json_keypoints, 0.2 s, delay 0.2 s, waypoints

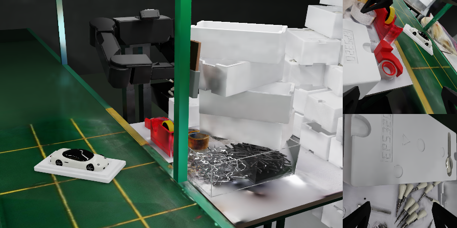R 258 149 160, -46 53 -71, 0 80 60, 73. L 21 136 171, 76 -60 -26, -36 -72 59, 99. Camera 1963 -721 793, -86 38 -35, 41 91 0
{"right": {"points": [313.2, 84.9, 244.8, 258.4, 111.8, 131.5, 258.3, 186.2, 187.5]}, "left": {"points": [-70.6, 208.1, 202.5, -1.1, 93.5, 206.9, 42.3, 179.4, 136.0]}}

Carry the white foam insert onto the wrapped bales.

{"right": {"points": [310.8, 90.9, 192.1, 255.9, 115.7, 78.1, 255.4, 192.0, 134.2]}, "left": {"points": [-66.0, 207.8, 167.0, 3.8, 93.5, 171.2, 46.9, 179.5, 100.6]}}
